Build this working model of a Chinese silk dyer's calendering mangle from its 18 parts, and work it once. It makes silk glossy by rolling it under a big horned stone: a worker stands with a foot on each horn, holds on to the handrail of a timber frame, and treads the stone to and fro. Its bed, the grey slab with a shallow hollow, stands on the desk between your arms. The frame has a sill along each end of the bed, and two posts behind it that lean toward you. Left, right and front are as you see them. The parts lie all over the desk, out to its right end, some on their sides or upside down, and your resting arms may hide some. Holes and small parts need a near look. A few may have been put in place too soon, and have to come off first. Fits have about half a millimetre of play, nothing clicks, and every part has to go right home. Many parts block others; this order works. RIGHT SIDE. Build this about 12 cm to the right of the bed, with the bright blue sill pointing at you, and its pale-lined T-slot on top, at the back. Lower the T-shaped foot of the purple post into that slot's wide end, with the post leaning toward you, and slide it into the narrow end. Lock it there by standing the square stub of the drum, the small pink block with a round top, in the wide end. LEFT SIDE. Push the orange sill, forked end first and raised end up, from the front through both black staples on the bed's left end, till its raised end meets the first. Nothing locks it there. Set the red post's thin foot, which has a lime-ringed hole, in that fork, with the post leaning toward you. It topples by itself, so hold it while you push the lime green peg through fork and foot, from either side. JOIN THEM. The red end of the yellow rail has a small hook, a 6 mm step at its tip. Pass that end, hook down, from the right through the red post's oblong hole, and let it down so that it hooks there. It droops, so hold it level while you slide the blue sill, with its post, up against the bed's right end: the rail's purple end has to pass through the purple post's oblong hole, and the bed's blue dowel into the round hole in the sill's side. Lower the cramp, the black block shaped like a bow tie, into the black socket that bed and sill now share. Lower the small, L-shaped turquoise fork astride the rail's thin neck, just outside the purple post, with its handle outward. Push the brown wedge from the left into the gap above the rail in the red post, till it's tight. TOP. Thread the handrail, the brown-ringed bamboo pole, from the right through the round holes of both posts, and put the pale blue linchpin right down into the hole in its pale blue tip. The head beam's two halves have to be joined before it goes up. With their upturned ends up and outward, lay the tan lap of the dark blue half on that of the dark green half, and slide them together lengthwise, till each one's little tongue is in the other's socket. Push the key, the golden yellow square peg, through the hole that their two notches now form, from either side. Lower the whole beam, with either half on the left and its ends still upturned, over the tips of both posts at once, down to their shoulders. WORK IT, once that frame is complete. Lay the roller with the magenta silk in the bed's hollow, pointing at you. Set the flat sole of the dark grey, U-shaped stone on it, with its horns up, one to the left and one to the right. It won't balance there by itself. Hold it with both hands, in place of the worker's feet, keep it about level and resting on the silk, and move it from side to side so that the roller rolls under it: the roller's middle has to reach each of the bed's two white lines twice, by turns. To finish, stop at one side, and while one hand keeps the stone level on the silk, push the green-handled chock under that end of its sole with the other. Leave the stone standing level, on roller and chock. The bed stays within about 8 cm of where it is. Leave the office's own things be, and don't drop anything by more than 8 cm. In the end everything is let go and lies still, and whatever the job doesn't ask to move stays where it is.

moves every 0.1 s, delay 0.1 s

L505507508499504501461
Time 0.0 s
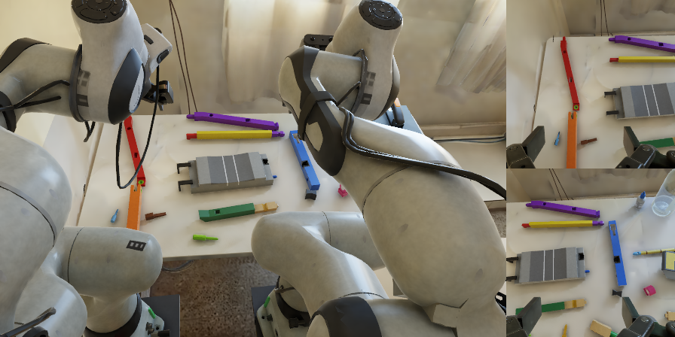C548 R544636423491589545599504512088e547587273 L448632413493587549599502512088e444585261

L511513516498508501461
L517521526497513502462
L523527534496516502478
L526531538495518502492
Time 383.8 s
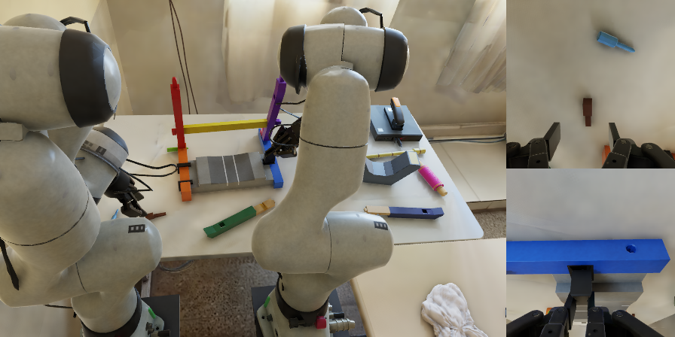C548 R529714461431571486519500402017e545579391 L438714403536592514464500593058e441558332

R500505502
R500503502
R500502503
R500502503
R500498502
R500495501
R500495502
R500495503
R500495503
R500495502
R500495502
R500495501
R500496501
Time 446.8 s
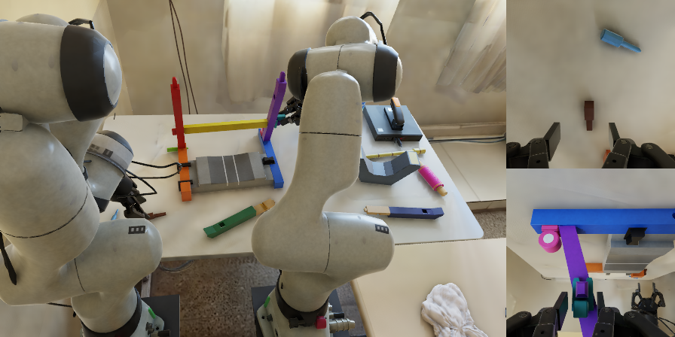C548 R537694484415550484520501402035e552596404 L439717402535592515464499593058e441559336

L508525508
L507523507
L506523506
L506522505
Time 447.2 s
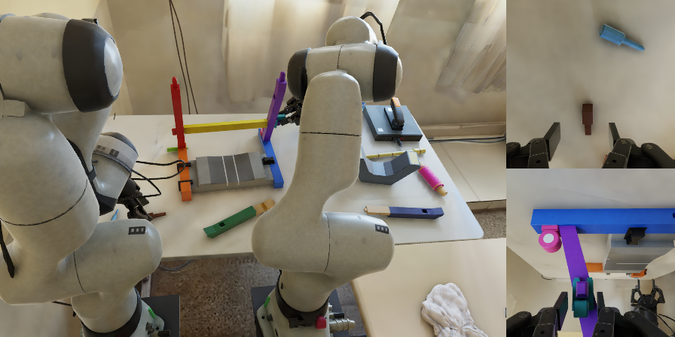C548 R537694484415550484520501402035e552596404 L441720403536592515464499593058e439560341

L506522504
L506520504
L505518503
L504515503
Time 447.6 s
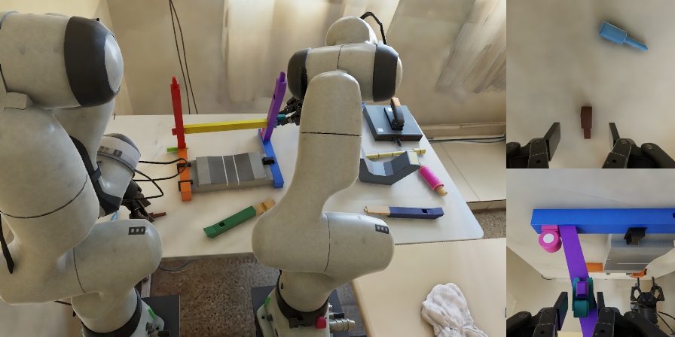C548 R537694484415550484520501402035e552596404 L441723404536592515464499593058e439561345

L503514503
L503513503
L503513503
L504513501
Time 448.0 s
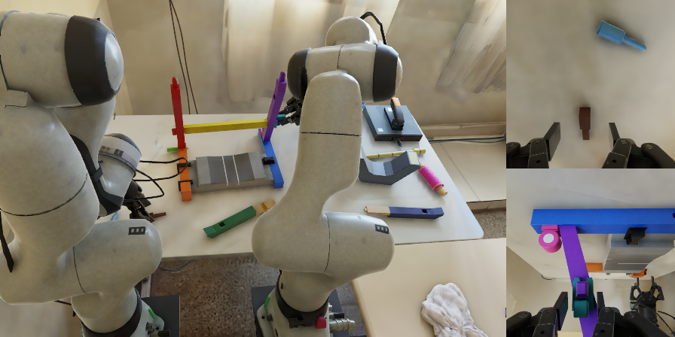C548 R537694484415550484520501402035e552596404 L441723404535592515464499593058e438561346

L503512499
L502509498
L501505499
L500500499
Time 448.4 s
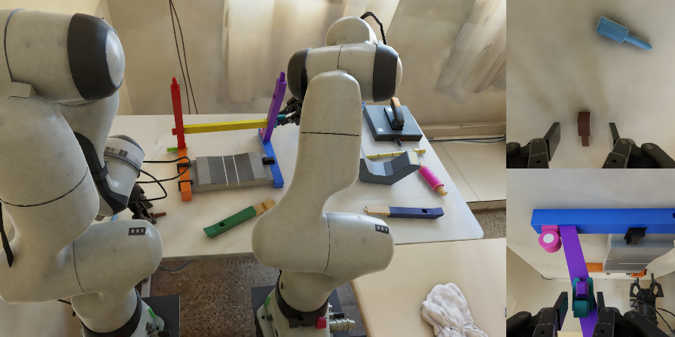C548 R537694484415550484520501402035e552596404 L442727405536593513464500593058e437563350

L499497500
L499496500
L499496499
L499496499
L499496499
L499496499
L499496499
L499496499
L500496499
L500497499
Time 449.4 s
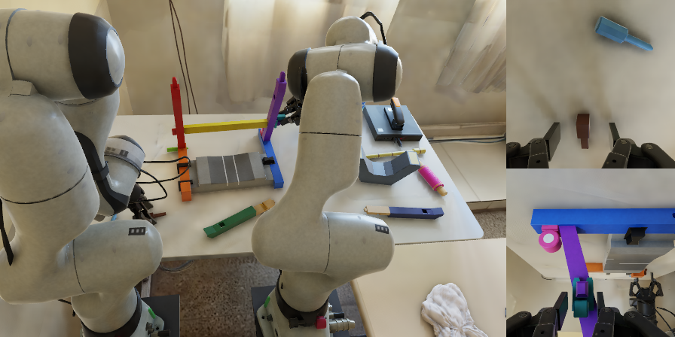C548 R537694484415550484520501402035e552596404 L442727405536593513464500593058e437563351

L500498497
L500499497
L501499497
hold
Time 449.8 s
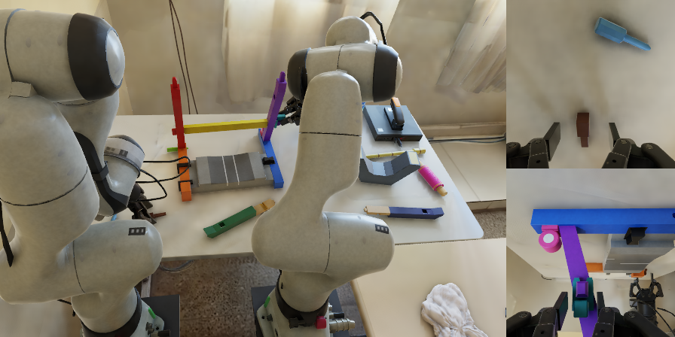C548 R537694484415550484520501402035e552596404 L442726405535593514464500593058e437563350

hold
L501500500500500499460
L501500501500500499460
L501500501500500499460
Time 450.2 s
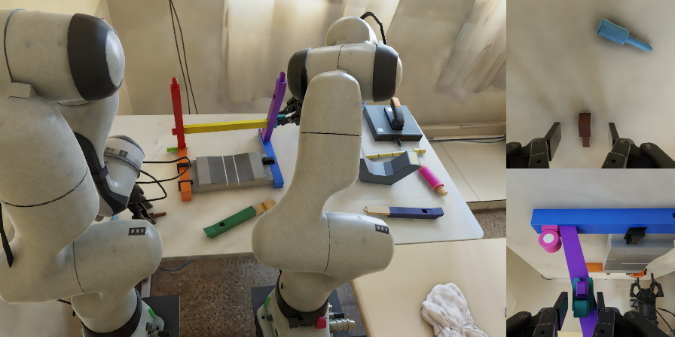C548 R537694484415550484520501402035e552596404 L442726404535593514464500593049e438563350

L500500501500500499460
L500500501500500499473
L499500501500500499485
L499500501500500500486
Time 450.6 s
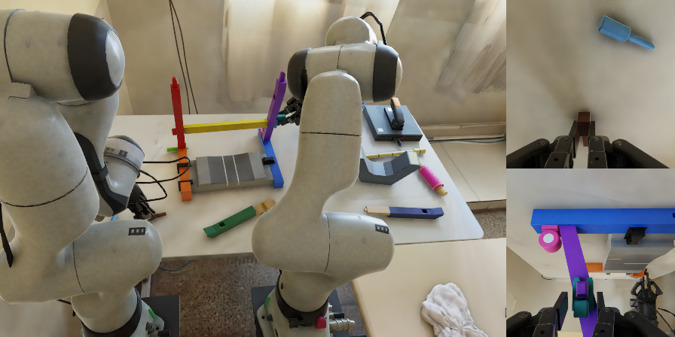C548 R537694484415550484520501402035e552596404 L443726404536592514465500594014e438563350

L498500501500500500486
L499500501500501500486
hold
hold
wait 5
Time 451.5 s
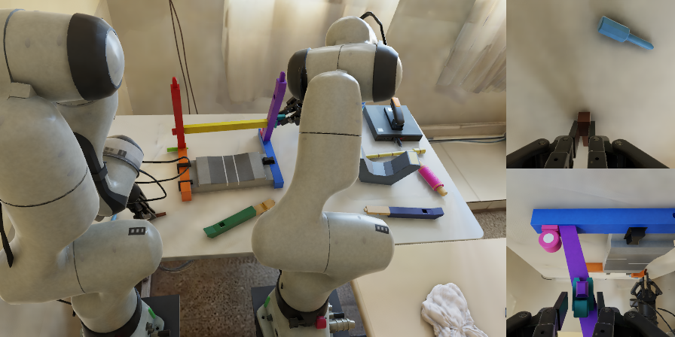C548 R537694484415550484520501402035e552596404 L443726404536592514465500594014e437563350

hold
hold
hold
R505497500 L500498500
R510494501 L500495500
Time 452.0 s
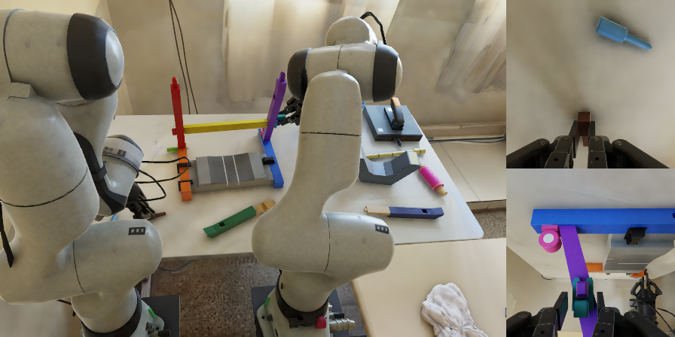C548 R537694484415550484520501402035e552596404 L442726404536592513465500594014e437563350

R522487503501500499500 L500482502
R533480505 L500471504
R531480505501499499500 L501470503
R538489503501499495517 L501470511501499501490
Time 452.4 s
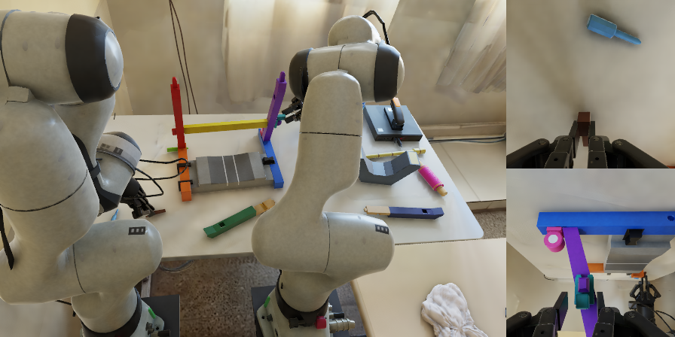C548 R542691485415551485518502402035e553596403 L442723406537592512467501594014e438562347

R543499501501498491517 L501472518
R549507498500497487516 L500474527500501501490
R552511498500497485500 L500476535
R554515499501497483500 L500477542500501500490
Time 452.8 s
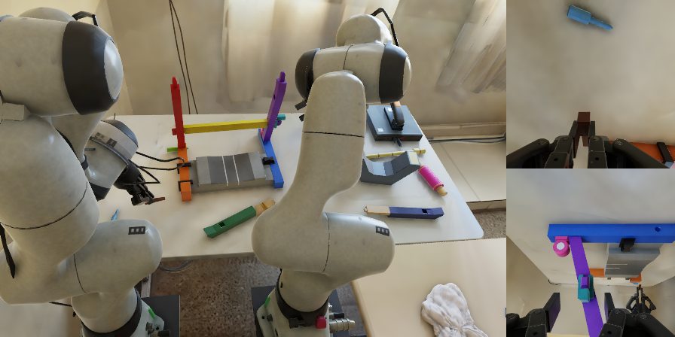C548 R553688486419557488517503402052e556595403 L442714412536592513469499595014e440560339

R555517500501497483500 L500479545500501499490
R555518500502497483500 L501480546500502499490
R556519500502496483500 L501482546
R557520499502496483500 L501485547499502499490
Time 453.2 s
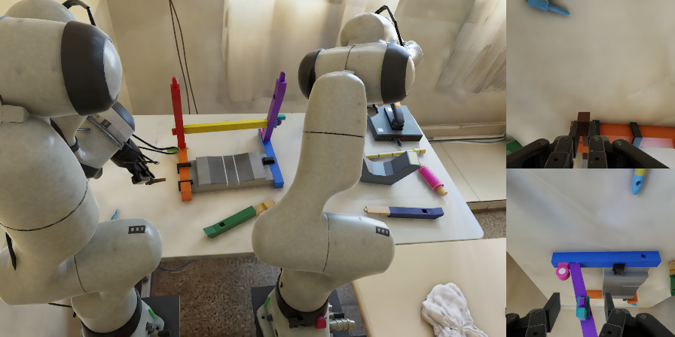C548 R568691487428568490516502401052e557595402 L441706424536592513472498596014e440559339

R543517499501495487500 L502494535
R543517499501495487500 L502497536499501499490
R547519500502494486500 L502498539498501499490
R554522500502494483500 L502495545498502499490
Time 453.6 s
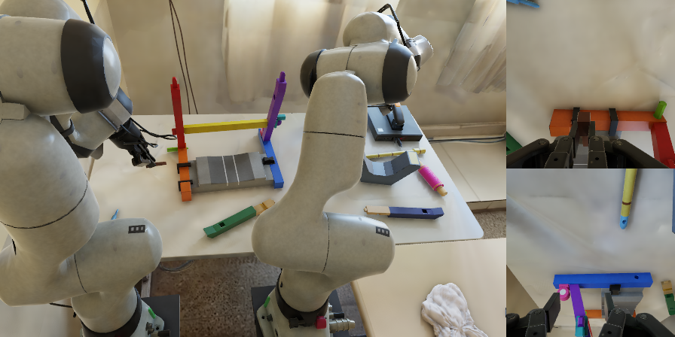C548 R579693487437577491515501401052e558595402 L441699434536592513475496597014e439560340

R544519499501494487500 L503498538
R545519499501494487500 L503497540
R548520500501494486500 L503497541498501499490
R555522501501494483500 L504495546498502499490
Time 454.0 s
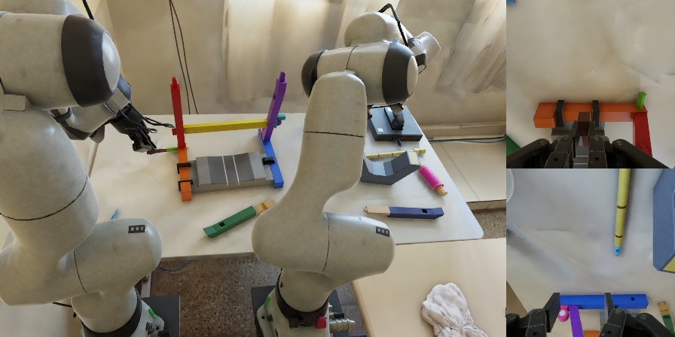C548 R590695487446584493515502401052e559595402 L440694443536592512477496597014e438561344

R544519500500494487500 L504499538
R545519500500494487500 L505500538
R549520500500494485500 L505501537499501498490
R556521500500494483500 L505499540
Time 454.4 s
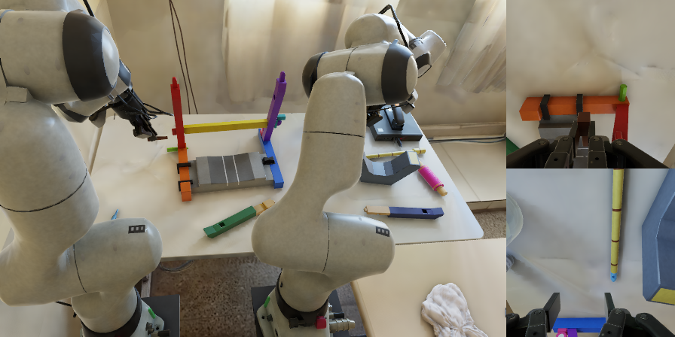C548 R601698487456590495515502401052e559596403 L440690452536593512480495598014e436562348

R545518499500494487500 L505502533
R545518499500493487500 L508508529498500499490
R549519500500493485500 L511514526
R556520500500494483500 L514518525498500499490
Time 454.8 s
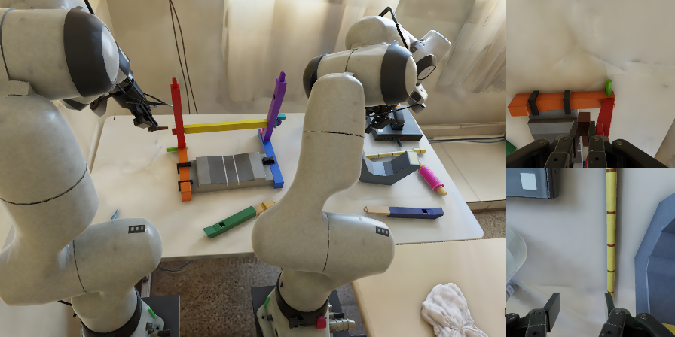C548 R613701487467594497515502401052e560597403 L439686459536593512481495598014e435563351

R544517500499494487500 L515518522
R545518499498494487500 L515516518
R549518500498494486500 L514514514
R556519501499494483500 L513513512
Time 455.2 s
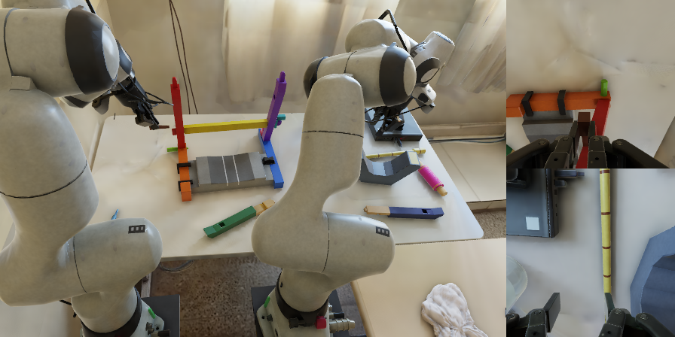C548 R624703488479598499515502401052e560599404 L440688462536593511482495598014e434565354

R545517500499494487500 L513512511
R546518500498493487500 L513512511
R549518500498493486500 L511511510
R556518501499494483500 L507509509
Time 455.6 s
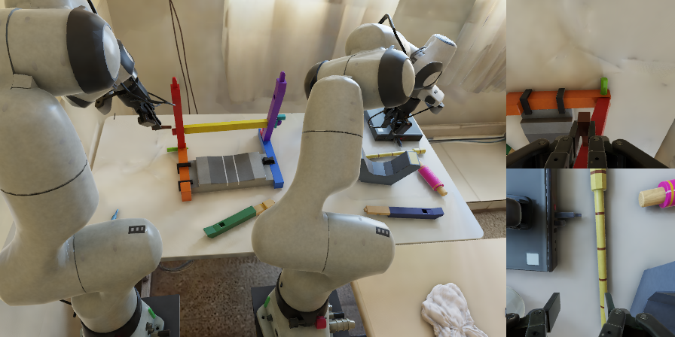C548 R635706488490600500515502401052e561601405 L442689463537592510481496598014e434565356

R545516501498494487500 L502506506
R545517500498494486500 L499502503
R549517501498494485500 L498498500
R553517502498494484500 L498496499
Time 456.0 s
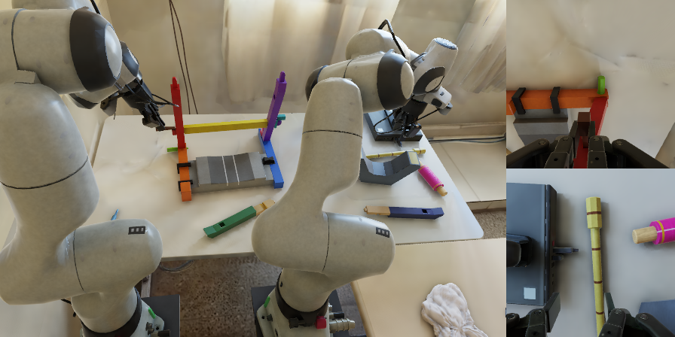C548 R647708488502600502515502401052e562604406 L443692465537592510481497598014e434567359

R544516501497494487500 L499496498
R540516501497494489500 L499497497
R536515501497494489500 L499497496
R534514502497494490500 L499497496
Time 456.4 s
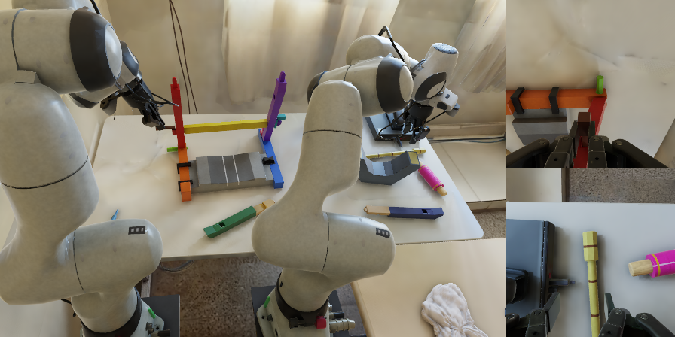C548 R657710488513599503514502401052e564608408 L443692466537592510481497598014e434567359

R531513501497494491500 L499497496
R527512501497494492500 L499497496
R525511501496494492500 L499498496
R523511501496494493500 L499499496
